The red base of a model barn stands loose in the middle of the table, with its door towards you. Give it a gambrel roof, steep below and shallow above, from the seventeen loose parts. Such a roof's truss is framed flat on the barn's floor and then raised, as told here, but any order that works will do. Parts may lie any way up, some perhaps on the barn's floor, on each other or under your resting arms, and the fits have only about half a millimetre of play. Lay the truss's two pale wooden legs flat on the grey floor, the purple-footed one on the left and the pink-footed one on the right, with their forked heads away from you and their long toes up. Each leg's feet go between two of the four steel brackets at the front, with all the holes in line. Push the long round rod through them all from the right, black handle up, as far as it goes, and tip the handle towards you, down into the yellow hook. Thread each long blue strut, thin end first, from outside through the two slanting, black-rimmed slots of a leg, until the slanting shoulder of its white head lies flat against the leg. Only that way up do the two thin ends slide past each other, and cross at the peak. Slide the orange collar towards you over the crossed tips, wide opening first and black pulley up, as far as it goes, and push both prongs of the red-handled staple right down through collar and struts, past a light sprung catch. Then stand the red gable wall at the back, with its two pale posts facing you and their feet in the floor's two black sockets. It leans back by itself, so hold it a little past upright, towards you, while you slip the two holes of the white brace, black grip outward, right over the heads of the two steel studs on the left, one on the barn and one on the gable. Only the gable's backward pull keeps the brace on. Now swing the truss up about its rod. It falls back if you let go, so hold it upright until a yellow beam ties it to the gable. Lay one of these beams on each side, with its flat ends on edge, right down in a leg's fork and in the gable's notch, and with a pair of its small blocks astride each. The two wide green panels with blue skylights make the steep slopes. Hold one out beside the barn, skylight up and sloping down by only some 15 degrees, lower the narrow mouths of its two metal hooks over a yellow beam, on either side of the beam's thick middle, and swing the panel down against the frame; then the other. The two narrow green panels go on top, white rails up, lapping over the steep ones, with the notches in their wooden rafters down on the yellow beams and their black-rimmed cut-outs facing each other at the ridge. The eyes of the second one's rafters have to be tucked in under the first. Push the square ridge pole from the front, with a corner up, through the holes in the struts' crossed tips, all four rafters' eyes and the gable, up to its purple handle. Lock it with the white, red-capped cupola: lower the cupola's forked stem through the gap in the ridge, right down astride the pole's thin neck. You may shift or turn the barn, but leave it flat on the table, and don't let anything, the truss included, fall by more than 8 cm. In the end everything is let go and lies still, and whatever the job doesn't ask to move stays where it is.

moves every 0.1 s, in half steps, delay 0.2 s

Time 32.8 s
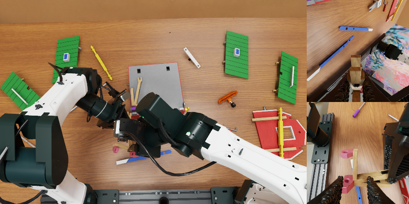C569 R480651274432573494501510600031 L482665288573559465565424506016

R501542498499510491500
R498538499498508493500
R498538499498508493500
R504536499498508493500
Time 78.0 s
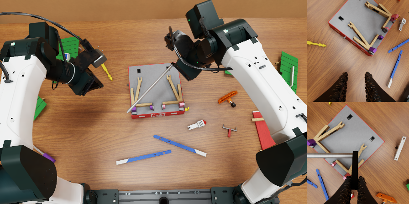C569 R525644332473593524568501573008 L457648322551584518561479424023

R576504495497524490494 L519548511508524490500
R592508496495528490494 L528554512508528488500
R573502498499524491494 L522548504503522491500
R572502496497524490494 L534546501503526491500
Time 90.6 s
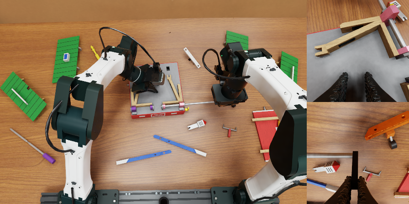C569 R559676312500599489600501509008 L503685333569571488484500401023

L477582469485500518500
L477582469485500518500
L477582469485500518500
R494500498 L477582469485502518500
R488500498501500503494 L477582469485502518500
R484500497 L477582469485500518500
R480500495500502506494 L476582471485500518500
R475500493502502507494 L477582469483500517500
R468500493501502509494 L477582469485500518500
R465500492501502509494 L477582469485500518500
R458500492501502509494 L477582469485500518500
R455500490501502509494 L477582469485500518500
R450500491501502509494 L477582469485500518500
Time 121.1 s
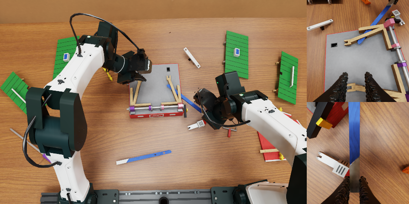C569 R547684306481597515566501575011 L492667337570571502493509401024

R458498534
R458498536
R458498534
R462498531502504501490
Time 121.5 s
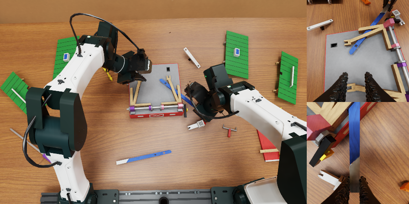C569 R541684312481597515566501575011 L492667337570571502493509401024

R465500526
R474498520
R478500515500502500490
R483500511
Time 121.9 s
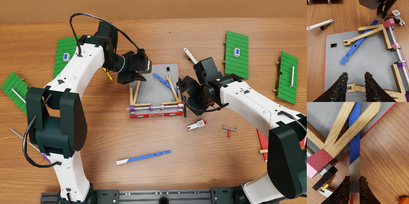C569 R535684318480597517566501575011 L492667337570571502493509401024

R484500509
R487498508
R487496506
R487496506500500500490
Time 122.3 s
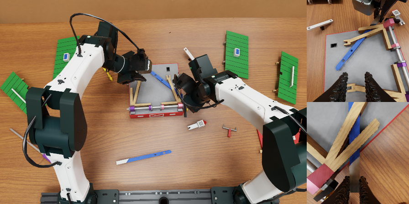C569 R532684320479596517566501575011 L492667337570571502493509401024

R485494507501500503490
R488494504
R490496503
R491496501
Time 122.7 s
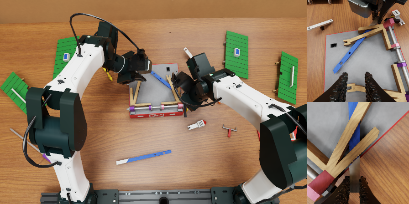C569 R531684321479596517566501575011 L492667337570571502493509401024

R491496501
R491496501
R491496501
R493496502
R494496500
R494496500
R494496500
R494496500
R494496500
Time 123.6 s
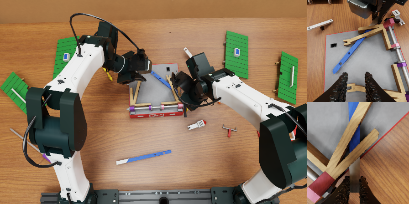C569 R531684321479596517566501575011 L492667337570571502493509401024

R494496500
R499498502
R506498502500502500490
R506500502
R506500502
R504500501500500500514
R504500501500500500507
R506500502
R512510489
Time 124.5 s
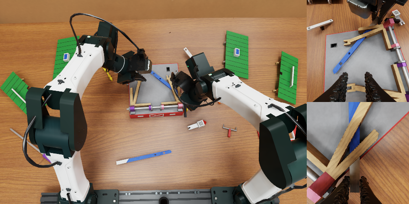C569 R530683323478596519566500575021 L492667337570571502493509401024

R515512488495502496500
R514510490495502496500
R514510490495502496500
R514494486 L503506480495496509510
R514476486499500497500 L505510457490492518510
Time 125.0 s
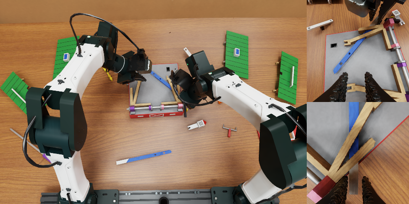C569 R529683322478596518566501575018 L492667337570571502493509401024

R514460490 L504514429482488526505
R511442498 L505506415483488530500
R511438504508500501500 L500502422488486528500
R509436505508498503500 L492506421487486530500
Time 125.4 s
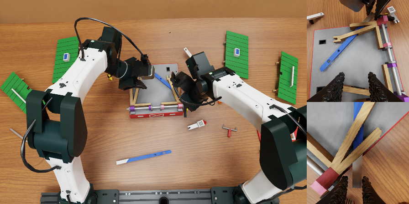C569 R531682319480597514566503575018 L493670328563578498495501400033

R507438509509498503500 L487514417487486530500
R507440511511498504500 L485516416489486530500
R505448515511498504500 L479516414491486531500
R503460516511498504500 L477516415493486532500
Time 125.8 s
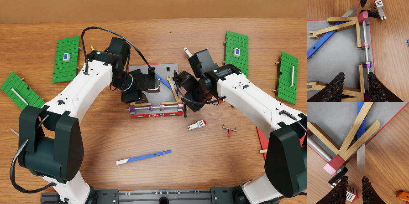C569 R533677317481597512566504575018 L493671315552585494499494400033

R503466516511498504500 L475518421494486530500
R502468513509498503500 L468522421494484530500
R502468513509498503500 L463524419496484530500
R501468515509498503500 L461524423498486531500
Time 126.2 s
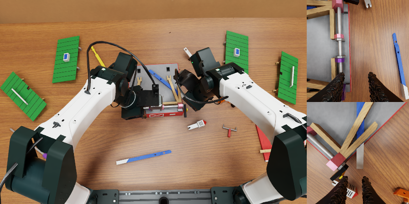C569 R533675317481597513566503575018 L491672301540591493504490401033

R502472513509498503500 L458524426499486532500
R500484506 L452528426501484532500
R499496502 L451530430502484530500
L445530432504484531500
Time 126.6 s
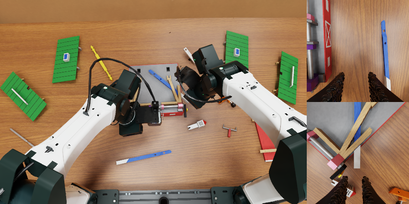C569 R533671319479596517566501575018 L486675288527596492510489401033

L443532433504486531500
L442534435506486530500
L443532444507486528500
L446530454508488524500
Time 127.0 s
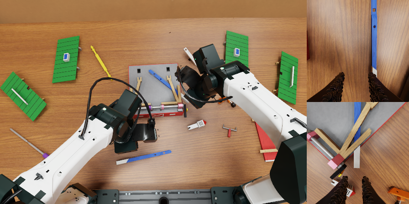C569 R533671319479596517566501575018 L479679276514599494516492402033

L454526463507490522500
L460524469506492519500
L466520475505492517500
L469520479504494512500
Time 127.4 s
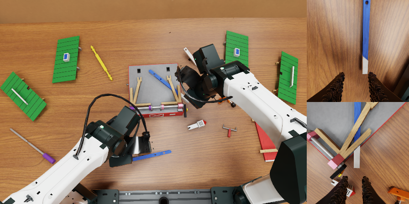C569 R533671319479596517566501575018 L473682270505600497520496402033

L473518480505496510500
L475516481503498510500
L479516482503498510500
L479516482503498510500
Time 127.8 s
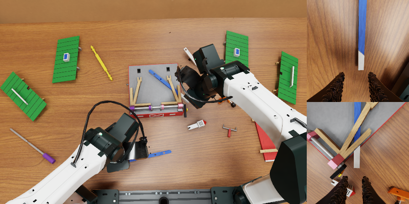C569 R533671319479596517566501575018 L470684267502600498521497402033

L479516482503498510500
L479514486504498508500
L482512490502498507500
L486512493502498507500
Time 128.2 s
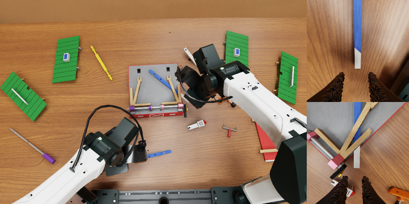C569 R533671319479596517566501575018 L469685265501600498521498402033

L487510493502498507500
L487510493502498507500
L485510495502498507500
L489508496
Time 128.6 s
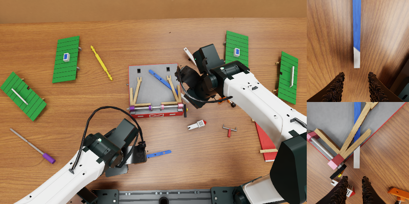C569 R533671319479596517566501575018 L469685264500600498521498402033

L494504500
hold
hold
hold
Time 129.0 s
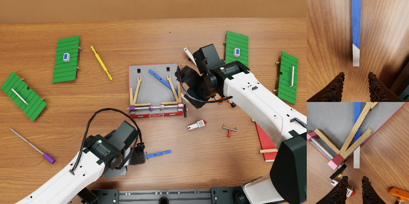C569 R533671319479596517566501575018 L467686264497600499522500402033

hold
L502514501
L502526501499500502500
L499534496
L498534493494500506500
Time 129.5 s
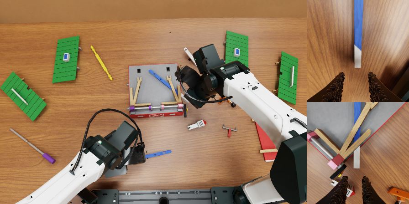C569 R533671319479596517566501575018 L468687265498600501521502402033

L496524494494500504500
L497520497
L497518497
L495520496
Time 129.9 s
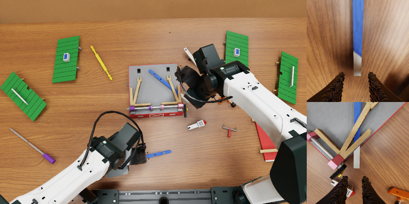C569 R533671319479596517566501575018 L468692264497600500521501402033

L495520496
L495520496
L494520498497498501500
L494514498
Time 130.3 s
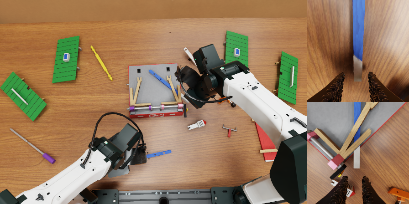C569 R533671319479596517566501575018 L468694265497600500521501402033

L493508495
L495506496
L495504496
L497504497
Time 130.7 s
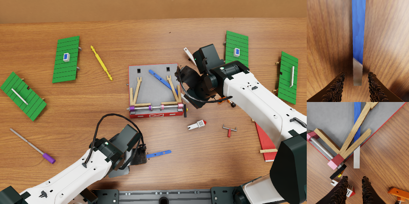C569 R533671319479596517566501575018 L468696264497600501521501402033

L497504497
L497504497
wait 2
L498500499499500502466
L500500500500500500466
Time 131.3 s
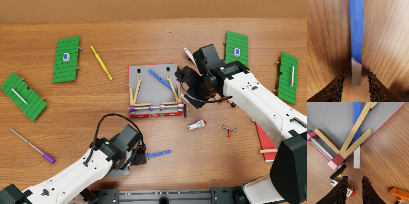C569 R533671319479596517566501575018 L468696264497600500521500402022

L499500502500500500490
L500500500500500500490
L500500500500500500490
hold
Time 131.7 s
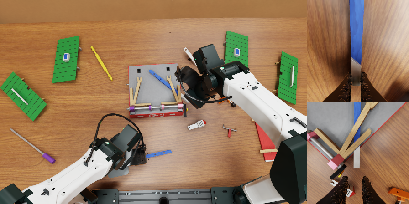C569 R533672319479596517566501575018 L468696264497600500521500402011

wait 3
L501480503
L503458503
L503436529507492492490
L510422561517484483490
L512440555517488483490
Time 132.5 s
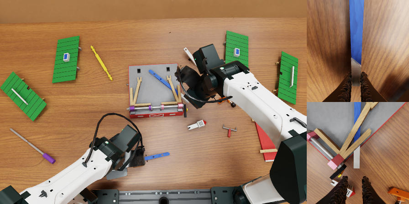C569 R533672319479596517566501575018 L466693262494600496523498403011

R488494498505512498540 L503450556514486484490
R473490497510524497540 L491450561510480482490
R477490494510526495521 L494452559512482483490
R463482489515532499500 L487452561514480486490
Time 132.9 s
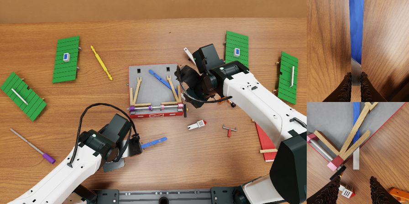C569 R531671320479596520568500573057 L463686271500600502538502407011

R453472494523540500500 L474454561513476488490
R460466492523534502500 L479458554512480489490
R458466494524538504500 L472464550510480491490
R453470494527542507500 L462470548505474493490
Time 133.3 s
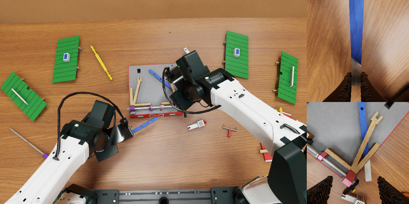C569 R520670318481594529576495565060 L458681280503600508553505415011

R460476492523536506500 L468472544504480495490
R459482484523538508500 L463484532499480497490
R455484484526542509500 L454494522493478502490
R462486482525536509500 L459496520493482502490
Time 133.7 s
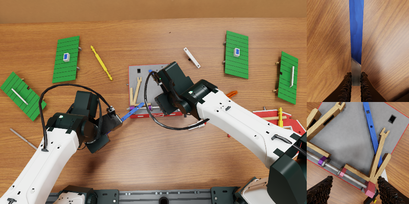C569 R511669317482589541584492553060 L451679284503600508565504424011

R463494479524536511500 L466504513495488502490
R464504475525538513500 L466512505494490504490
R469506474521534512500 L472512501494494504490
R471518467521534512500 L482518502
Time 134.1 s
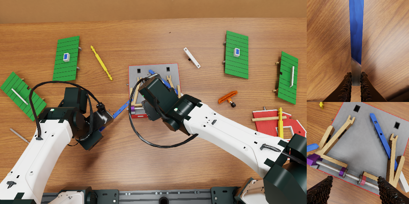C569 R499668313480581555591494541060 L444681284501600500574499433011

R471528467524536515500 L494522506
R482526468519530511500 L497522501
R487530466521530514500 L499514496
R484530467528530518500 L498504499
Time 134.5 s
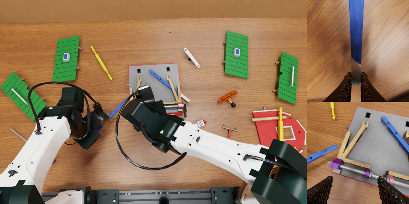C569 R490672306479574564595500531060 L442685284500600499576499434011

R495526473521524512500
R507536475521526512500
R507530486526526518500
R510528484522522510500
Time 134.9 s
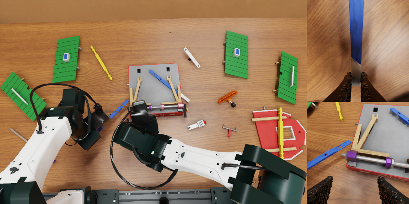C569 R484676301476564573597509523060 L442685284500600499575499434011

R519534490517522506500
R515526501518522509500
R515526501518520509500
R517526500515516505500
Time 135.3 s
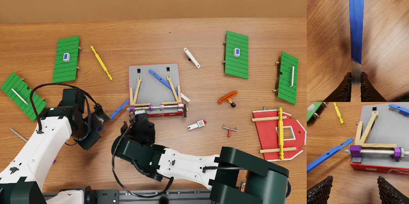C569 R481681299476555580597517518060 L442685284500600499574499433011

R522516499513514500500
R519510500511512500500
R515510501510510501500
R512514502509508503500
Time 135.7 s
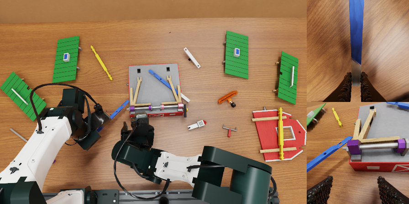C569 R481684299477550584597520514060 L442685284500600499574499433011

R513520500508508501500
R513518498507508498500
R515512499505508498500
R515502499505508498500
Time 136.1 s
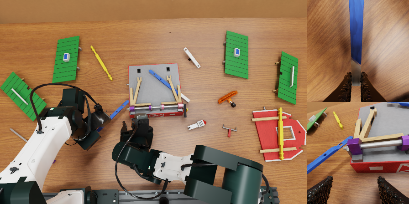C569 R480687300476547585596524514060 L442685284500600499574499433011

R515498499505506498500
R515498499505506498500
R515498499505506498500
R513500498505506498500
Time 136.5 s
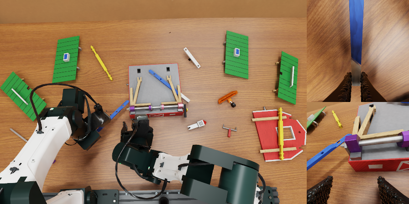C569 R480687300477547585596524513060 L442685284500600499574499433011

R509500499
R504500499
hold
hold
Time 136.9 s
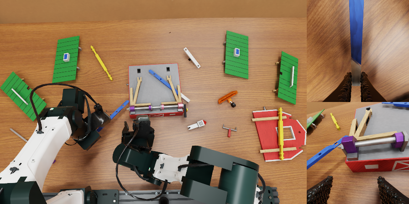C569 R482687300479545587597523511060 L442685284500600499574499433011

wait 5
L506498502498498499490
L509496503497496501490
L513492507497498501490
L513486511497498501490
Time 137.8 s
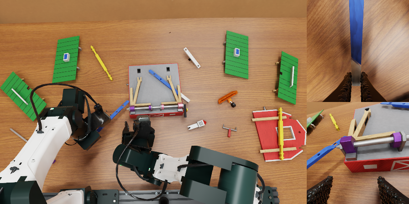C569 R482687300480545587597523511060 L442686284500600498575499433011

L510484514
L507484517
L505486515
L506488513
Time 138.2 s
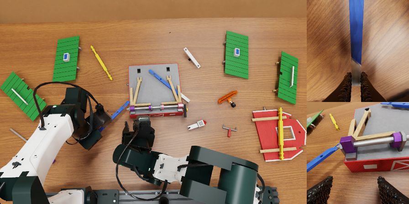C569 R482687300480545587597523511060 L443686284500600496575498434011

L506488513
L506488513
L502490511
L502494507
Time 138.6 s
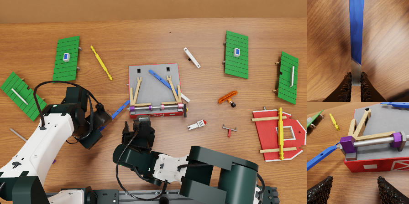C569 R482687300480545587597523511060 L443685285500600497575498434011

hold
hold
hold
hold
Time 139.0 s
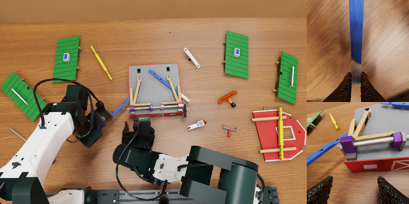C569 R482687300480545587597523511060 L444684286499600497575499434011

L504500506
L507500509
L511500512
L512500513
L512500515
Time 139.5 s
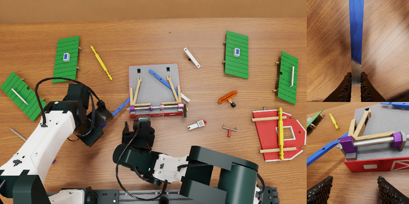C569 R482687300480545587597523511060 L445684287499600497575499434011

L512500513
L512502515
L514502515
L514502515
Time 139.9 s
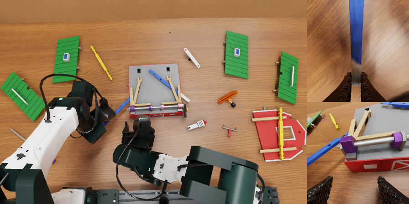C569 R482687300480545587597523511060 L447684289499600497575499434011

L514500515
L512500513
L512500515
L512502515
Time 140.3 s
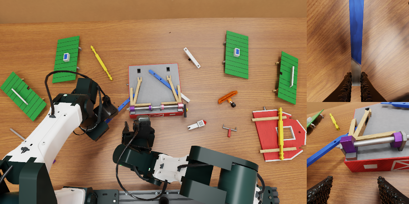C569 R482687300480545587597523511060 L449684291499600497575499434011

L512502515
L509502510
L506500506
L503500503
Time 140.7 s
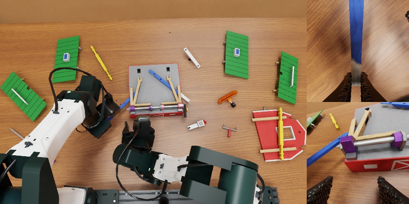C569 R482687300480545587597523511060 L450684293498600496575499434011

hold
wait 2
L514500514
L525500526501496498490
L534500535
